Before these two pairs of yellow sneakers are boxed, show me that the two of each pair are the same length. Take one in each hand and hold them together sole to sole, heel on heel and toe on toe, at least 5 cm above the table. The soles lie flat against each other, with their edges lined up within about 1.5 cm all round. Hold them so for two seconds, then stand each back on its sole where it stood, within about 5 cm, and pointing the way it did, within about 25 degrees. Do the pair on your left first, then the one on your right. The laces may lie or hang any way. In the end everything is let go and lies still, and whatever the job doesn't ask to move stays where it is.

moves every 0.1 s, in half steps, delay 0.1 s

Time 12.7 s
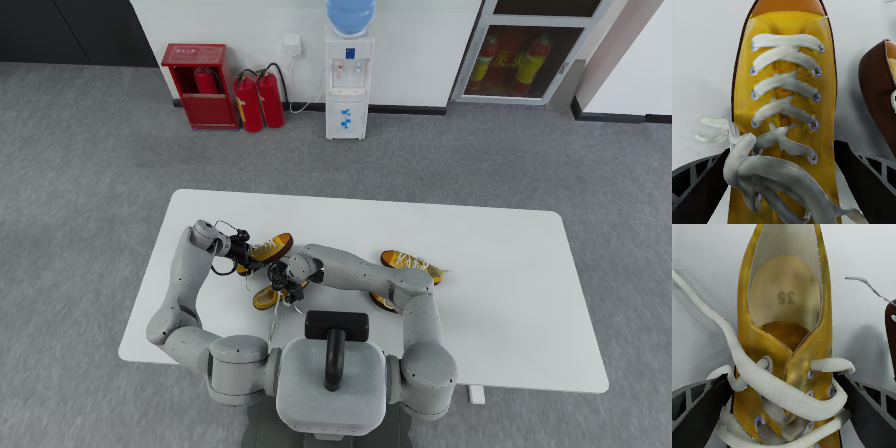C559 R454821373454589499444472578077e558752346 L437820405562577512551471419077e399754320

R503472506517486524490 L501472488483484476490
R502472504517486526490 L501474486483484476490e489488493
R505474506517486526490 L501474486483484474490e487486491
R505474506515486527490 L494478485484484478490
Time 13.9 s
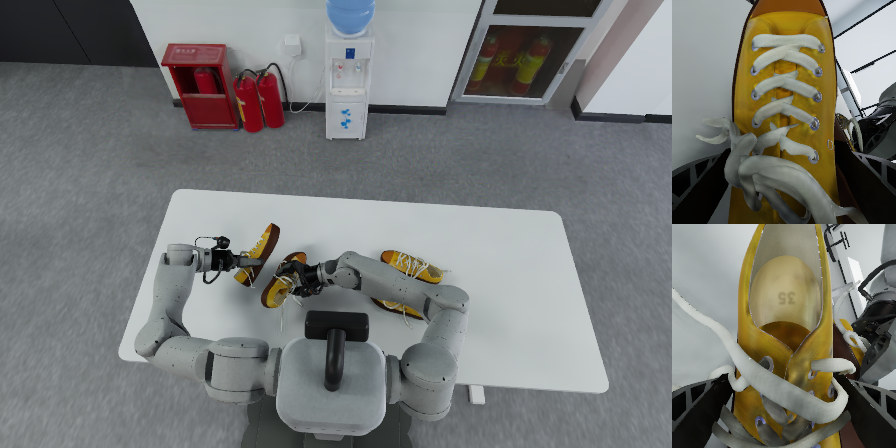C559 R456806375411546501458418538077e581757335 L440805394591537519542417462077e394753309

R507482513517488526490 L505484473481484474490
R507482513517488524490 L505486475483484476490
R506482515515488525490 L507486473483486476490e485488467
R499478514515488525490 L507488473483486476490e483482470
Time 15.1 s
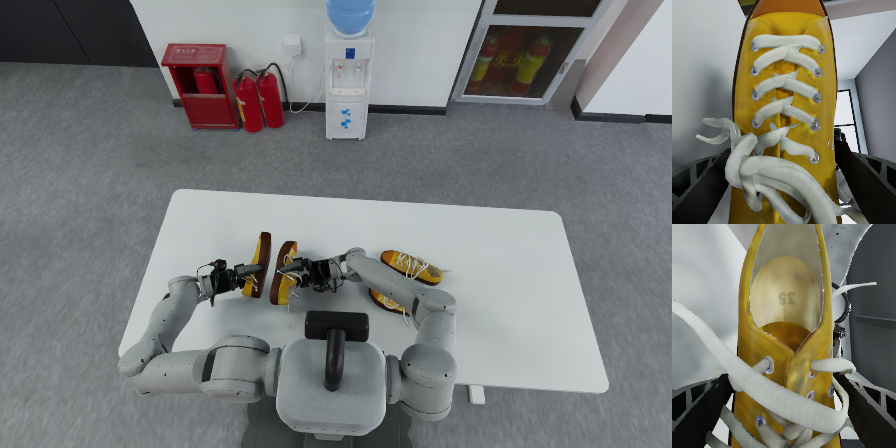C559 R456800378401509487489401509077e572762336 L444800384593508536511401494077e389750295

R497494508507496507490 L507492491495494490490
R495492507507496507490 L505492493495494490490
R494492505505496510490 L506494495495496492490e492486501
R495492507505496508490 L508492497497496494490e492484505
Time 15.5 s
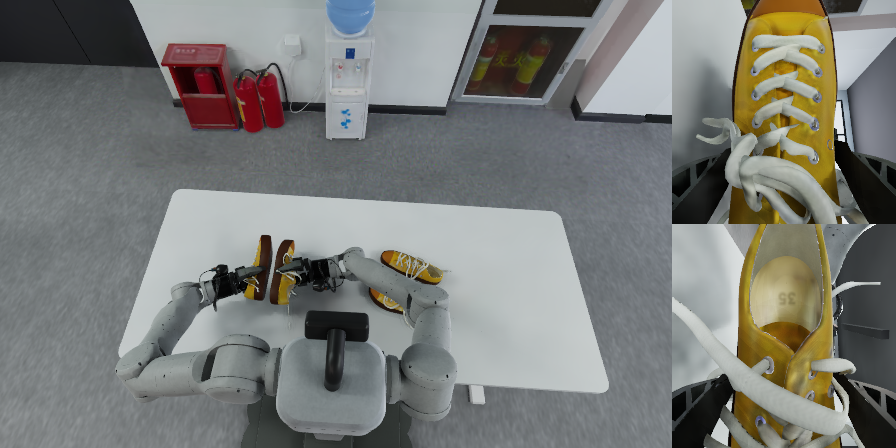C559 R455800378401504484495400505077e568761338 L446800383592505540505400499077e388749293

R497494506505498506490e484486516 L506490497497496494490
R497490506505498508490e484484516 L506492497497496492490
R496494504504498504490 L504496498
R497496506 L506494499
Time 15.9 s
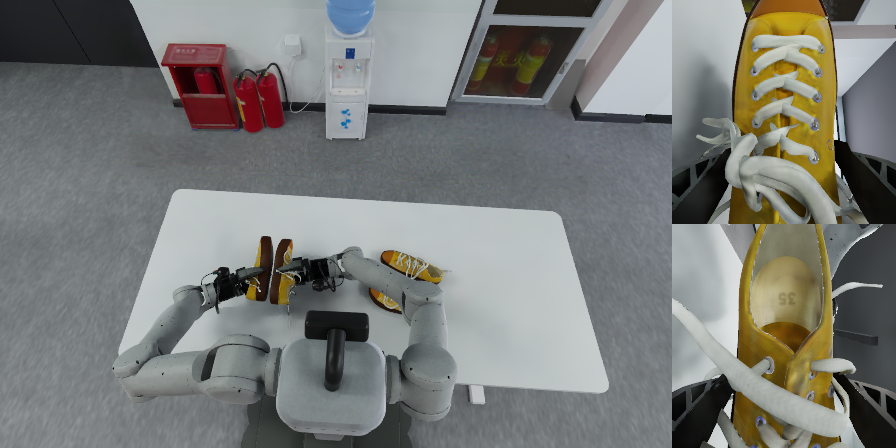C559 R454800378402500482499400502077e565759340 L447800382591502542502400502077e387747293

R497492506 L506494499
R496490504 L506492499e495488509
R494490505 L506492501e495486509
R494490505e493484513 L508490501
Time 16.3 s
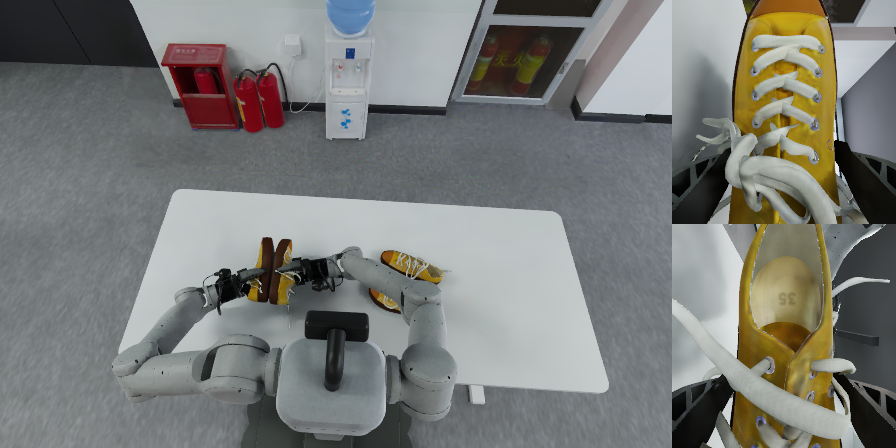C559 R453800379402501482499400502076e564759341 L449800381590502542501400503077e387747293

R494490505e493482515 L508490503
R496494504 L506492501
R496492504 L504494502
R496490504 L504494500
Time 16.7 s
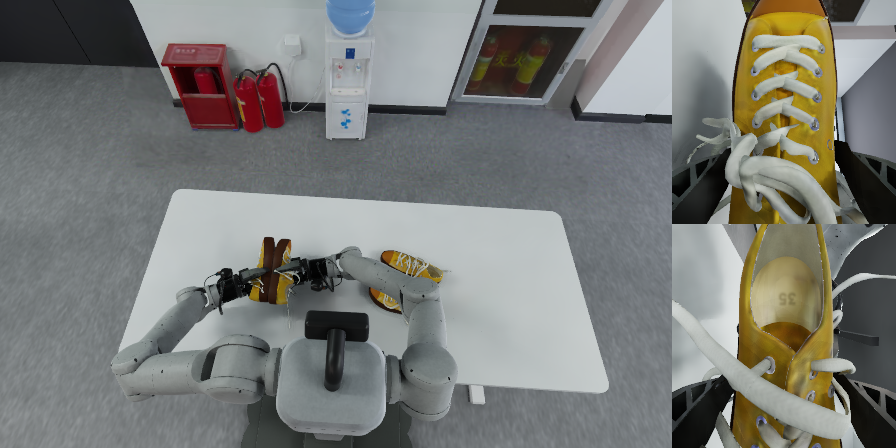C559 R453800379402501482499400502076e563757342 L450800381590502542502400502077e387746294

R498490504 L504494500
R498490504 L504494500
R496490504500500502460 L504494500
R496490504500500502460 L502494500
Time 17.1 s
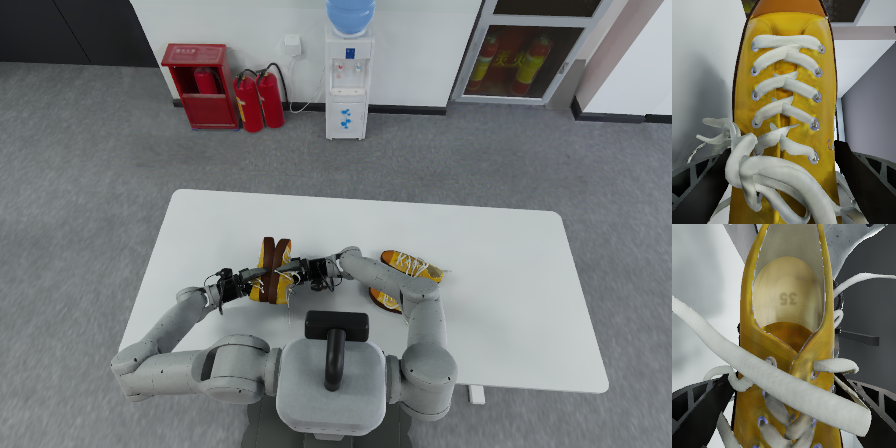C559 R453800379402501482499400502075e563757342 L450799381590502543501400502077e387746294

R498492502500500502460 L502494500
R498494502 L504498500
R498494502 L504498500
R498494502
R498494502
R498496502
R498496502
R498496502
R498496502
R498496502
R498496502
R498496502
R498496502
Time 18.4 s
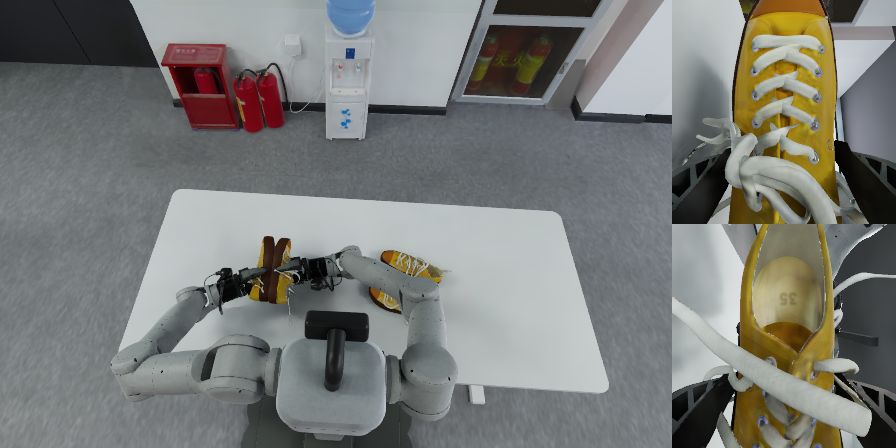C559 R453799379402500481499400502075e563757342 L450799381590502543501400502077e387746294

R498496502
R498496502
R498496502
R498496502
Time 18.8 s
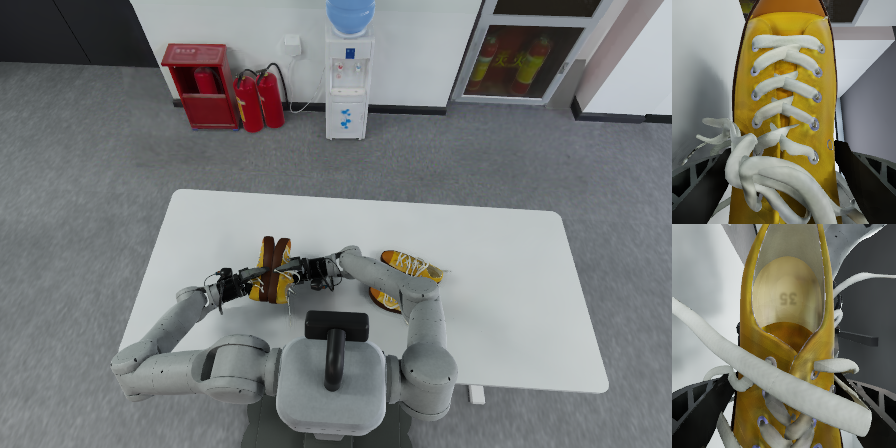C559 R453799379402500481499400502075e563757342 L450799381590502543501400502077e387746294

R498496502
R498496502
R498496502
R498496502
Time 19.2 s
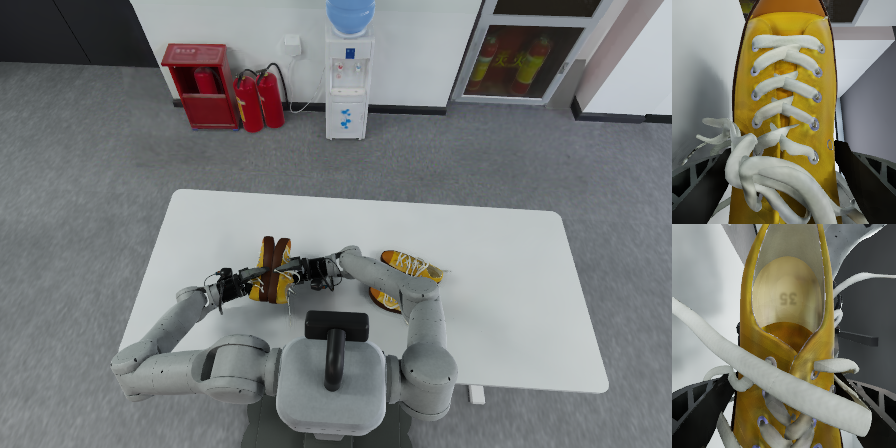C559 R453799379402500481499400502075e563757342 L450799381590502543501400502077e387746294

R498496502
R498496502
R498496502
R498496502
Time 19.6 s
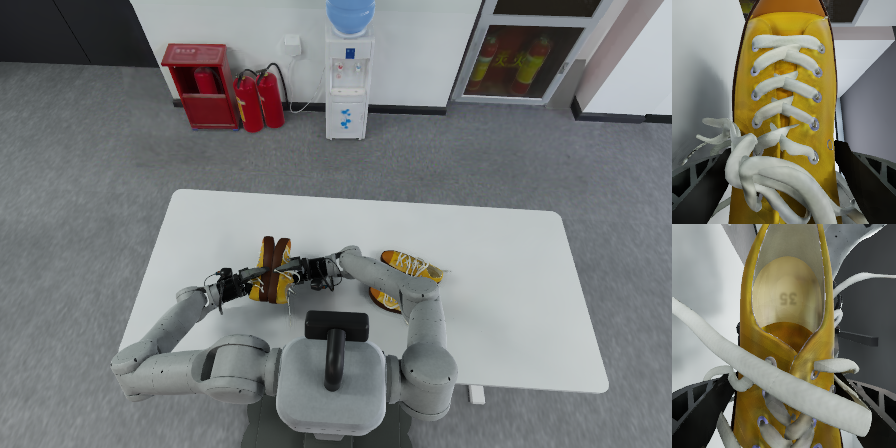C559 R453799379402500481499400502075e563757342 L450799381590502543501400502077e387746294

R498496502
R498496502
R498496502
R498496502
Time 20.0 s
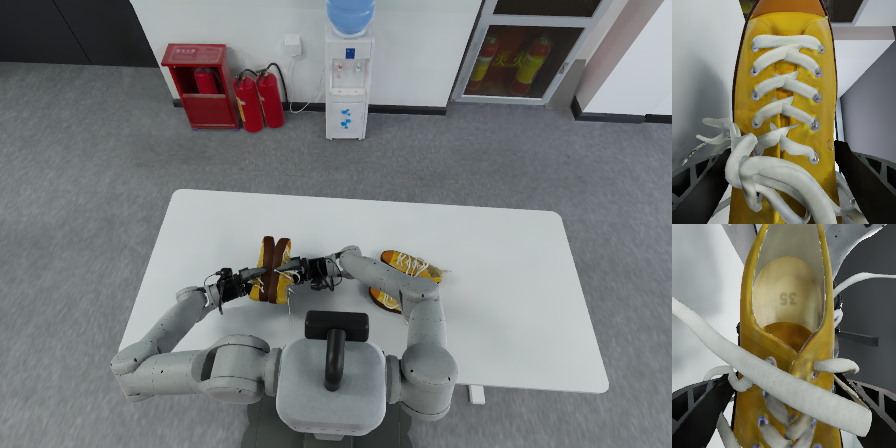C559 R453799379402500481499400502075e563757342 L450799381590502543501400502077e387746294

R498496502
R498496502
R498496502
R498496502
